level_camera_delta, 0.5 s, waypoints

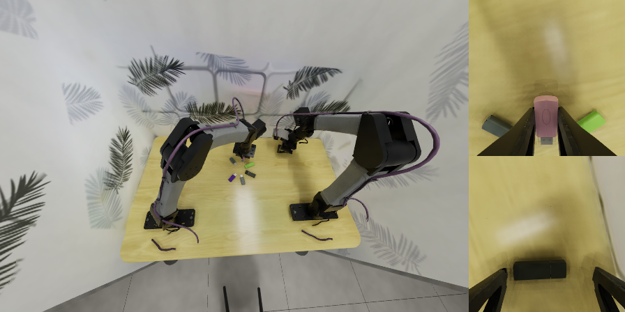R 282 614 410, -28 95 16, 30 -7 95, 80. L 67 614 340, 6 99 12, 97 -2 -25, 19. Camera 645, 2 88 48, 100 -3 0

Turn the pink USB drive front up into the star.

R499524488491497500501 L497516497497500503493
